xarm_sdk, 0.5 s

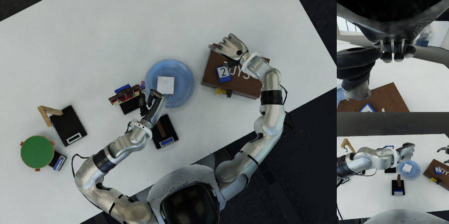R 358 -287 153, 13 21 -97, -93 -31 -19, 69, tips -13 -51 139, -15 -136 134, 5 -76 88, 19 -80 86, 30 -85 75. L 329 -18 217, 87 10 -49, 5 -99 -11, 20, tips -1 79 133, -3 113 133, 7 79 84, 22 81 85, 36 82 77. Camera 183 -22 1339, 6 -3 -100, -40 -92 0
right.set_servo_cartesian([358.4, -287.1, 152.7, -168.9, 9.2, -69.6])
right.set_gripper_position(700)
right.move_thumb(-12.8, -51.1, 139.3)
right.move_index(-14.9, -136.1, 134.1)
right.move_middle(5.1, -76.0, 87.5)
right.move_ring(19.2, -79.6, 85.6)
right.move_little(30.3, -84.8, 75.2)
left.set_servo_cartesian([329.2, -17.8, 217.2, -167.1, -60.0, -8.4])
left.set_gripper_position(203)
left.move_thumb(-1.1, 79.4, 133.5)
left.move_index(-3.5, 113.1, 133.4)
left.move_middle(6.7, 78.7, 84.5)
left.move_ring(21.6, 81.0, 84.6)
left.move_little(35.6, 81.9, 77.0)

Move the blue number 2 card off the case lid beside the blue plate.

right.set_servo_cartesian([365.4, -306.1, 130.0, -173.6, -1.2, -89.9])
right.set_gripper_position(799)
right.move_thumb(-14.0, -47.9, 139.2)
right.move_index(-16.6, -139.9, 132.9)
right.move_middle(5.1, -75.9, 87.7)
right.move_little(30.3, -84.9, 75.1)
left.set_servo_cartesian([329.4, -17.1, 219.3, -166.9, -60.0, -8.6])
left.set_gripper_position(244)
left.move_thumb(-1.1, 79.7, 133.4)
left.move_index(-3.4, 112.8, 133.3)
left.move_little(35.6, 81.9, 76.9)
